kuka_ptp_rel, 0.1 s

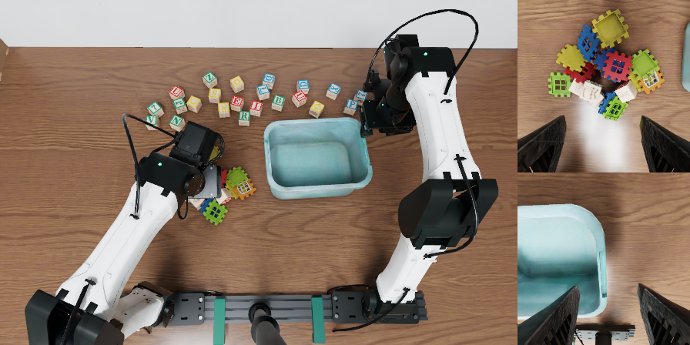R joints 1 117 115 -89 -1 -4, 382 -249 176, -1 0 -100, 6 -100 0, 57. L joints -24 78 64 -60 -7 -22, 267 160 153, 29 1 -96, 1 -100 0, 69. Camera 20 37 893, 35 -2 -94, -1 -100 2

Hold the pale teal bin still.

R: PTP_REL {A1 0.17, A2 -1.67, A3 -5.75, A4 3.97, A5 0.00, A6 0.16}
R: GRIP(56.2)
L: PTP_REL {A1 4.02, A2 4.47, A3 3.14, A4 -0.64, A5 4.20, A6 9.68}
L: GRIP(68.7)
